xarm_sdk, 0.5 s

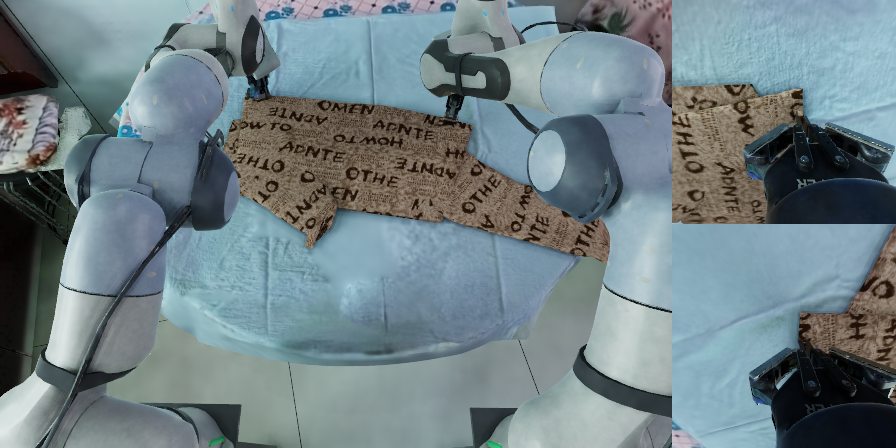R 722 -232 23, -1 -1 -100, -95 30 1, 9. L 805 225 25, 13 -1 -99, 98 -16 13, 9. Camera -5 -4 933, 44 4 -90, 2 -100 -4
right.set_servo_cartesian([721.8, -232.5, 22.8, 179.4, -0.5, -107.4])
right.set_gripper_position(88)
left.set_servo_cartesian([805.0, 225.0, 25.4, 172.6, -0.4, 80.9])
left.set_gripper_position(88)

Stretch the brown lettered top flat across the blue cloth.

right.set_servo_cartesian([722.1, -230.7, 21.0, 179.4, -0.5, -107.4])
right.set_gripper_position(3)
left.set_servo_cartesian([804.3, 225.1, 24.2, 172.6, 0.1, 81.3])
left.set_gripper_position(0)
